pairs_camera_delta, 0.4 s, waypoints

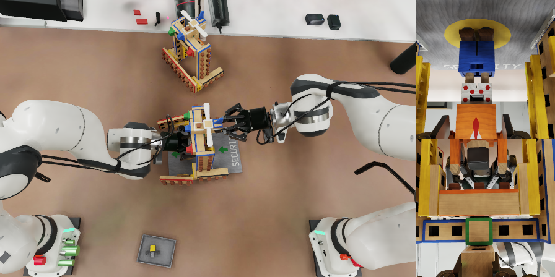R 35 -42 913, -97 17 17, 10 93 -35, 32. L -26 22 1066, 88 6 46, -11 -93 35, 59. Camera 1117, 4 -35 -93

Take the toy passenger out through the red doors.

R: position x=+0 y=+0 z=+0 grip=-32 | L: position x=+17 y=+1 z=+9 rotation rx=+0.1 ry=-0.1 rz=-0.1 grip=-4
